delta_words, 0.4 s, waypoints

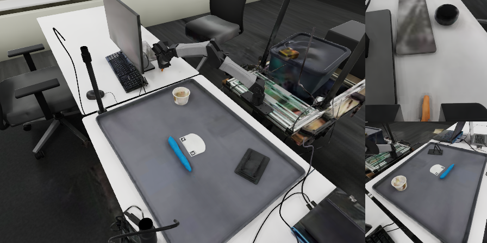R -123 796 1241, -28 60 75, 93 -2 36, 9. Camera 799, 1 73 69, 100 -2 0

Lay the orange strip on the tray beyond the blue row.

R right 24 up 51 near 14 tipaway 0 close 6
